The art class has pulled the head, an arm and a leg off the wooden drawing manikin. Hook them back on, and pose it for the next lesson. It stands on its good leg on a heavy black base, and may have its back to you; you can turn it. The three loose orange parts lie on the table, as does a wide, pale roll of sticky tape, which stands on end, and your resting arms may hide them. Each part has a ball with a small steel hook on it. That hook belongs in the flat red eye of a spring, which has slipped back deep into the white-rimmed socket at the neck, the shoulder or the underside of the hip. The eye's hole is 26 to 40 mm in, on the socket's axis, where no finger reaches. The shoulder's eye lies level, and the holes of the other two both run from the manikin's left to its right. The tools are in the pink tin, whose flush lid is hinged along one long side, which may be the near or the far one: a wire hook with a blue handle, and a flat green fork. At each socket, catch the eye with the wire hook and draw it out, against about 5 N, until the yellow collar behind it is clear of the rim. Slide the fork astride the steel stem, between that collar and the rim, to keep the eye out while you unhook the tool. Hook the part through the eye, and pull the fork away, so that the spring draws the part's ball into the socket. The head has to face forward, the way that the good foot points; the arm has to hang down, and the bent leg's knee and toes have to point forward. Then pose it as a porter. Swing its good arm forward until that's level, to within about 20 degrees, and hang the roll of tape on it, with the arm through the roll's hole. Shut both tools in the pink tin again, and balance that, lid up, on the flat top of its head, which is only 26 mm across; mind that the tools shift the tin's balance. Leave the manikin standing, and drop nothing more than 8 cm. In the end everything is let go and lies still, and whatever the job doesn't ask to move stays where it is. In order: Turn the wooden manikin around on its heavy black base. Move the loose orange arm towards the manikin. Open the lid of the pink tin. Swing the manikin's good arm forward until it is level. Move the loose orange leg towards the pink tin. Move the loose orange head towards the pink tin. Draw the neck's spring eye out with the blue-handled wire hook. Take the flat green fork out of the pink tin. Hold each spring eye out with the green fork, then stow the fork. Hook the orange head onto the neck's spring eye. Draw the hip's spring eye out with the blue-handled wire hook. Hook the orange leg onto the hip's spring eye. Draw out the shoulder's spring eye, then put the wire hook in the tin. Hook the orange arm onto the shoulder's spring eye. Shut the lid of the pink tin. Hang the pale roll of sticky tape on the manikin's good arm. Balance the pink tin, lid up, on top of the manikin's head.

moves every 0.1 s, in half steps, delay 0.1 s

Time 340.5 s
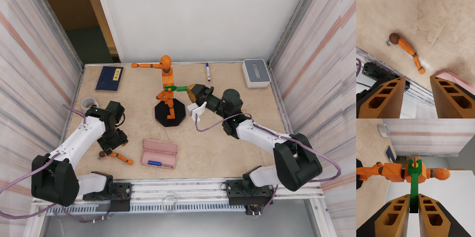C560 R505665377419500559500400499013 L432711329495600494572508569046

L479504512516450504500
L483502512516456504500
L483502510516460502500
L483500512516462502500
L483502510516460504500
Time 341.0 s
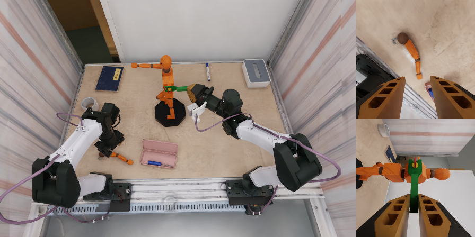C560 R505665377419500559500400499013 L428713330495600496552506585046

L489500511514470503500
L493496509512480503500
L495492512512486503500
L495492510510490503500
L495492510510492501500
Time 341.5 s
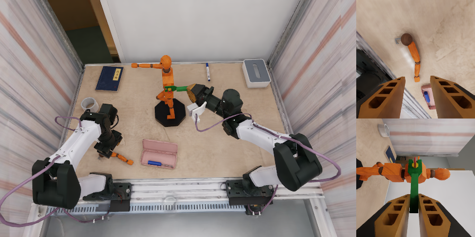C560 R505665377419500559500400499013 L427715330494600497541505591046

L495492510510494501500
L495492508508494501500
L498496504506496503500
hold
hold
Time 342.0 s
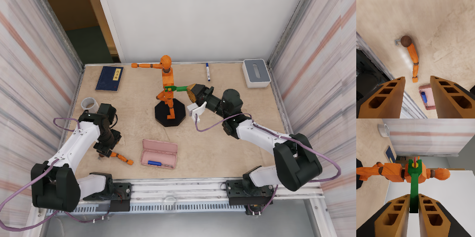C560 R505665377419500559500400499013 L426714331493600501537501593046

hold
hold
L496506500500488500500
L488512499502476500500
L490512501502476500500
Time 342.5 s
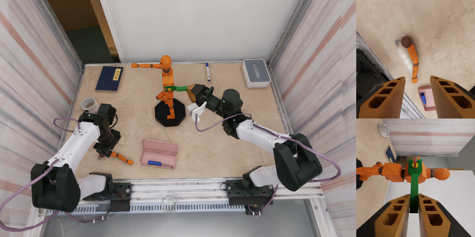C560 R505665377419500559500400499013 L426714331493600501535501594046

L488512501504474500500
L490510503504474500500
L488510503504476500500
L488510503502478500500
L490510501502480500500
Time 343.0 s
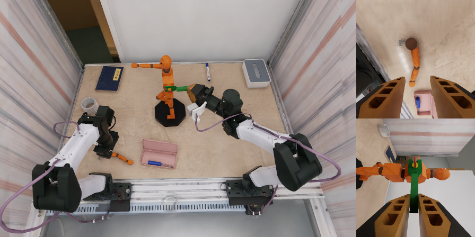C560 R505665377419500559500400499013 L424717331493600501520500598046

L492510499500484500500
L492508497500488500500
L494504499500494500500
L496502500
hold
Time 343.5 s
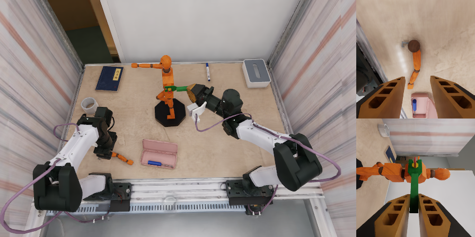C560 R505665377419500559500400499013 L423718331492600501513500599046

hold
L497518508504498498500
L496536518508498499500
L497546514
L499546514504500498500
L499532512
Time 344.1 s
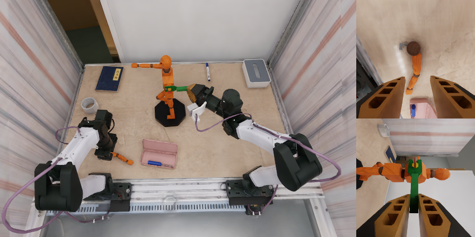C560 R505665377419500559500400499013 L422723331492600503511498599046

L499526508498502500500
L500524504
L500526502
L500528500
L500520502
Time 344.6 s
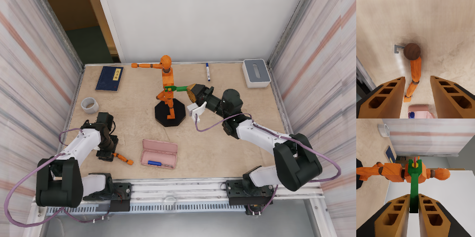C560 R505665377419500559500400499013 L422728332492600504510497599046

L500518504
L500520502
L498518500
L498520496494502499500
L499518494494502499500
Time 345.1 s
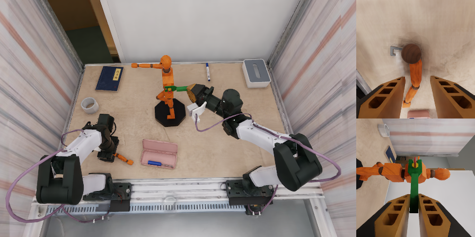C560 R505665377419500559500400499013 L422731332492600504510497599046

L499518492492502499500
L499514492494502499500
L500508496494502499500
L500506496
L500506496
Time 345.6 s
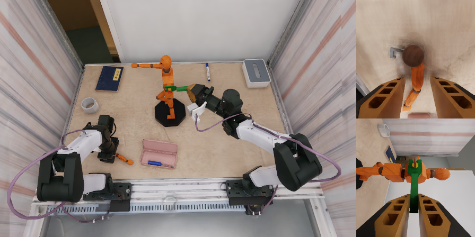C560 R505665377419500559500400499013 L421732331492600502509498600046

L500506498
L500504498
hold
hold
hold
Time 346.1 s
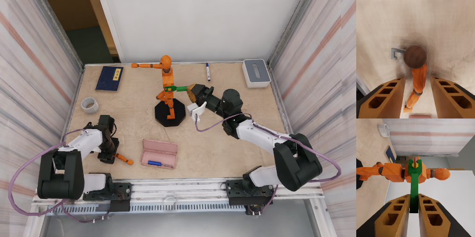C560 R505665377419500559500400499013 L421733331492600500510501600046

hold
hold
hold
hold
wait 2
L502498502502500500460
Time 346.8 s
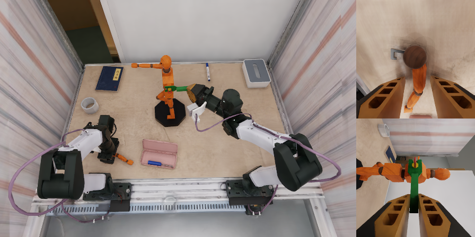C560 R505665377419500559500400499013 L421733331492600500511501599046

L502498502502500500460
L502498502502500500475
L502498502500500500481
L502498502500500500481
L502498502500500500481
L503480490496500500490
L502462478490502499490
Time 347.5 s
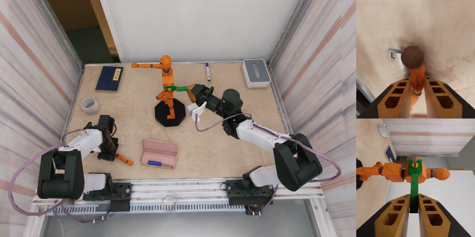C560 R505665377419500559500400499013 L421733331492600500511501599020

L508444479494506499490
L514432481500510498490
L525430486511522495490
L535430491517530494490
L541436494521536492490
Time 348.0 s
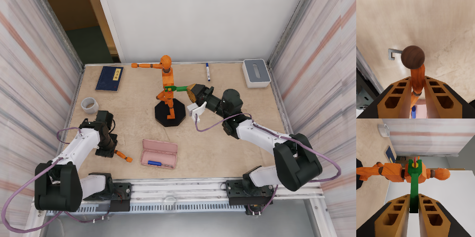C560 R505665377419500559500400499013 L423722332493599507516494599020

L544438498523538492490
L544442500525538492490
L544444506529538491490
L545448509531540491490
L545448512531540491490
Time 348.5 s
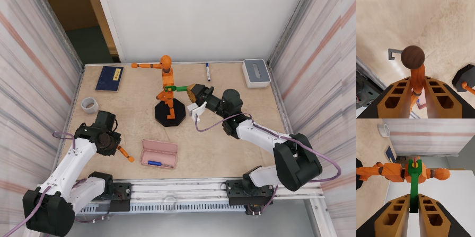C560 R505665377419500559500400499013 L431710333500596529538473588020

L549448517533542493490
L548448521535542493490
L550448523539542492490
L551446529541542490490
L553444533545542488490
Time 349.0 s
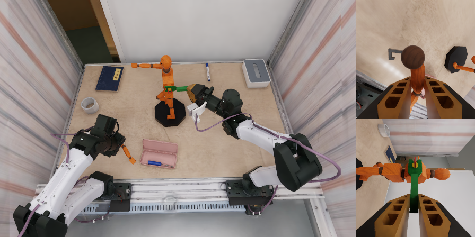C560 R505665377419500559500400499013 L437704334510591541555461573020

L555446536545542488490
L557448536545544488490
L559452534545544488490
L559456530545546490490
L560458528545546490490
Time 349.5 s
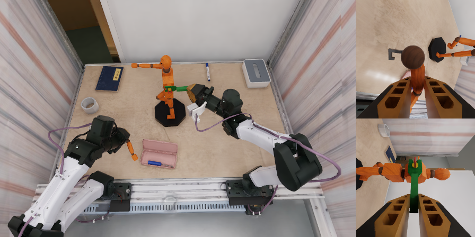C560 R505665377419500559500400499013 L444696337524579556567444549020

L560454528547546489490
L559452530549546489490
L560450528552548487490
L560448528552548487490
L560444528554548487490
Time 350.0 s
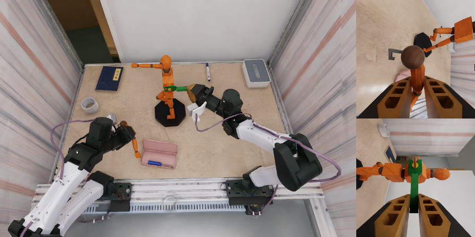C560 R505665377419500559500400499013 L451692340541566563573435520020

L558442528556546487490
L556440528556546487490
L554438525556546485490
L554438523558546486490
L554442521558546488490
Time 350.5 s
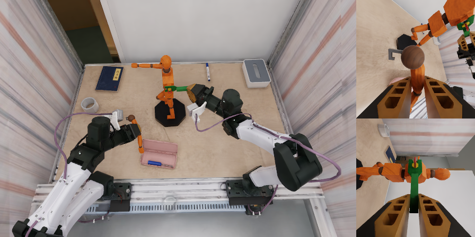C560 R505665377419500559500400499013 L459686343560548564571431485020

L554444519556546487490
L552442519558546488490
L551440517558546488490
L549442513558546488490
L547440511559546488490
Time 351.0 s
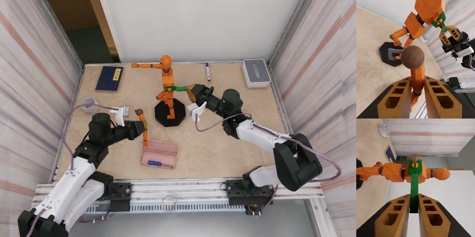C560 R505665377419500559500400499013 L466683347574534557562433459020

L545442509560546486490
L544444506560546486490
L542446502558546488490
L542446500558546488490
L541444496558546488490
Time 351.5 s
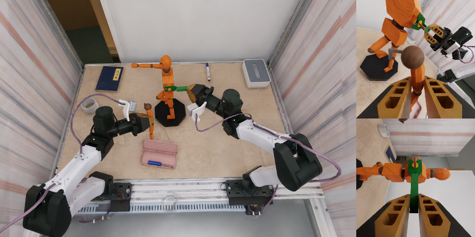C560 R505665377419500559500400499013 L473681351589520542545441433020

L539440496558544486490
L533436495556540485490
L529432495554536487490
L521436492545528488490
L519442492541526490490
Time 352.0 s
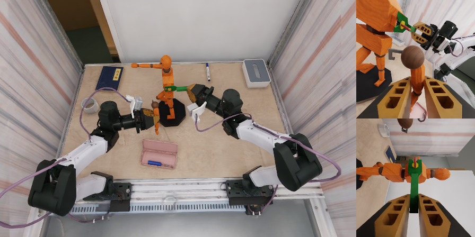C560 R505665377419500559500400499013 L479678353596510527528452417020

L519452492537524490490
L521456494535526491490
L521458494535526491490
L515458493533522491490
L511462489529516493490
